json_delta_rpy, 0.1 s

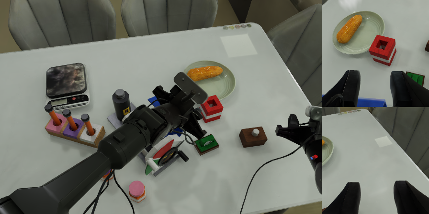R 311 -411 170, 83 -31 -46, -35 -94 -1, 34. L 387 -129 197, 57 -55 -61, -80 -55 -25, 29. Camera 13 7 743, 57 -9 -82, -16 -99 0

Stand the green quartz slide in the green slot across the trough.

{"right": {"position": {"x": -0.8, "y": -0.1, "z": -0.7}, "rotation": {"roll": 0.0, "pitch": 0.2, "yaw": -0.1}, "grip": 0.35}, "left": {"position": {"x": -1.2, "y": -18.3, "z": -11.1}, "rotation": {"roll": 1.2, "pitch": 1.9, "yaw": -3.4}, "grip": 0.31}}
